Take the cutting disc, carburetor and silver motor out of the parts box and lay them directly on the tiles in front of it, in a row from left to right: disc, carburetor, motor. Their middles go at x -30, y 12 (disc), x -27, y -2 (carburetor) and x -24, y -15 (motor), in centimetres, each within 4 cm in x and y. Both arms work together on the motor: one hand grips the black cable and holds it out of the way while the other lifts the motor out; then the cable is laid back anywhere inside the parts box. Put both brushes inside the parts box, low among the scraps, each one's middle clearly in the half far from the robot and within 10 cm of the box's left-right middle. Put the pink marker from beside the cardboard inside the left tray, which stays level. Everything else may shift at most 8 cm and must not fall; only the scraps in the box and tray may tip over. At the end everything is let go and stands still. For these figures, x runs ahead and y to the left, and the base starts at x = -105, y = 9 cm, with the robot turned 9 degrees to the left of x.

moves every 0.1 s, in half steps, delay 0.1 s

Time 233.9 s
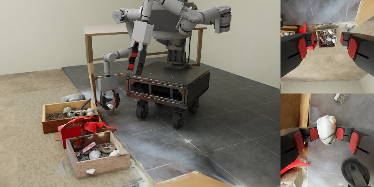C520 R436724765507599491577500564033e487604810 L492601629479597490536498407106e576526643 E500560

R497518499
R499514503
R500516500e480498521
R499508498500500500537e476496527
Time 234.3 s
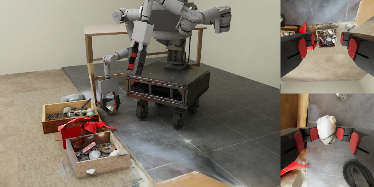C520 R436728765507599492577500564033e484604814 L492601629479597490536498407106e576526643 E500560

R498500501500500500538
R498496501500500500540
R500492500500500500540
R500490500500500500540e483494523
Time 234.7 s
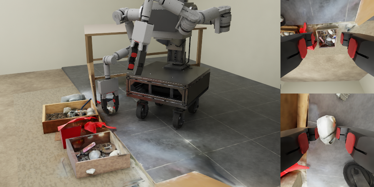C520 R435729765506599492577500564080e481604817 L492601629479597490536498407106e576526643 E500560

R500490500500500500511e479494528
R499464503500500500525
R500436500
R501428502
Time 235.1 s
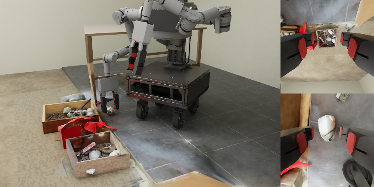C520 R435723764506599492577501564106e479603821 L492601629479597490536498407106e576526643 E500560

R501428502
R501460502e487496514
R503490501e487496514
hold
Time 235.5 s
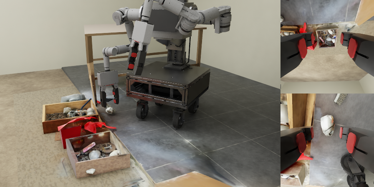C520 R435712764506599492577501564106e478602822 L492601629479597490536498407106e576526643 E500560

hold
hold
R491500505e500500500
R471502519499500503500e504500495
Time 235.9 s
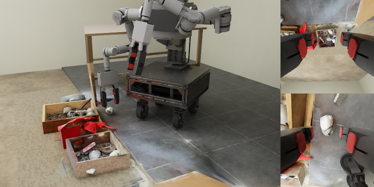C520 R435712765507599492577500564106e478602823 L492601629479597490536498407106e576526643 E500560

R448504534500502507500e513502490
R437508555502504508500e519502485
R435512576502504508500e521504481
R445516594503502505500e527502478
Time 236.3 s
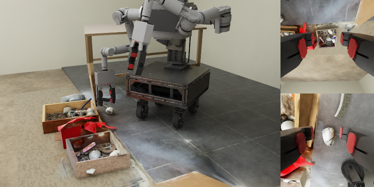C520 R424713776502600493578503563106e480602821 L492601629479597490536498407106e576526643 E500560

R462518607505502504500e526504473
R484520608506504503500e531502473
R505520605507504500500e527500475
R514518593506502499500e522500478
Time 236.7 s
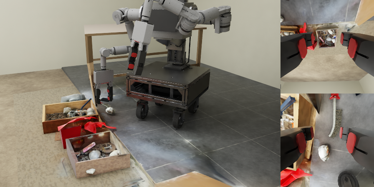C520 R417718799498600497579503561106e486603816 L492601629479597490536498407106e576526643 E500560

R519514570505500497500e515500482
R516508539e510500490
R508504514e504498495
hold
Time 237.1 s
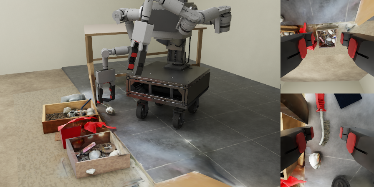C520 R420720812500600500579500561106e489603813 L492601629479597490536498407106e576526643 E500560

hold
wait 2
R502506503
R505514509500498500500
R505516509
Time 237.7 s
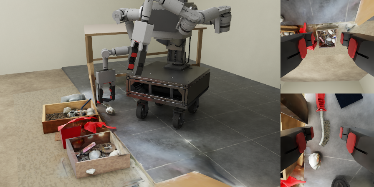C520 R420722811500600500579500561106e490603814 L492601629479597490536498407106e576526643 E500560

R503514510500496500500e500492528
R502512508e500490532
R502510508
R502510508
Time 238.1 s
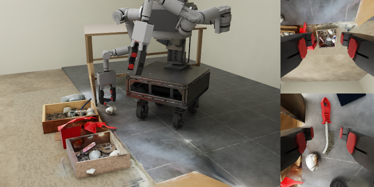C520 R422725812500600499578500563106e490602817 L492601629479597490536498407106e576526643 E500560

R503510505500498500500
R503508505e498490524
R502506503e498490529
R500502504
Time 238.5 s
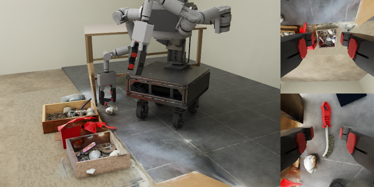C520 R423727813500600499577500564106e490601819 L492601629479597490536498407106e576526643 E500560

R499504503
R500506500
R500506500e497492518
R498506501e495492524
